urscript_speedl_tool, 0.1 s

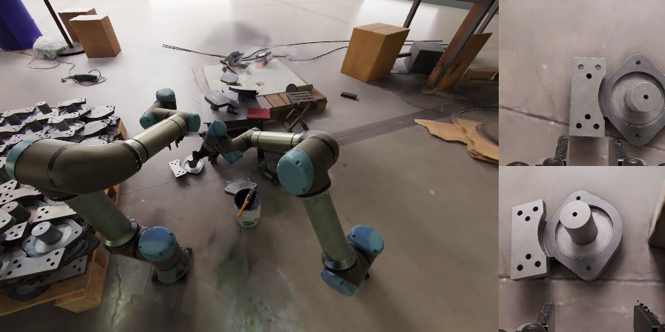R -251 783 825, -39 87 29, 87 25 42, 64. L -400 702 849, -17 98 12, 82 7 57, 34. Camera 954, 0 71 71, 100 0 0

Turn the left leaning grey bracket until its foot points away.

speedl(in_tool([-0.107, 0.227, -0.023, -0.30, -0.94, 0.33]), a=5) # right
rq_move(51) # right
speedl(in_tool([-0.129, 0.000, 0.234, -0.11, -0.06, 0.01]), a=5) # left
rq_move(157) # left
